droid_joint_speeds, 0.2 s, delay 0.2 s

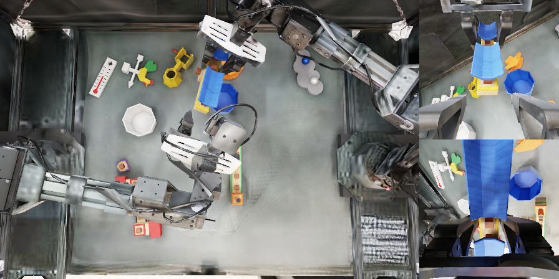R joints -37 21 -20 27 75 65, 224 0 214, -22 43 -87, -32 -88 -35, 31. L joints -10 19 -15 52 93 -71, 93 22 270, 80 -4 -60, -32 -88 -35, 54. Camera -8 10 864, 10 -1 -100, 1 -100 1

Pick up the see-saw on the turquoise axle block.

[0.00, 0.00, 0.00, 0.00, 0.00, 0.00, 0.72, 0.06, -0.01, 0.07, 0.00, -0.09, -0.02, 0.09]
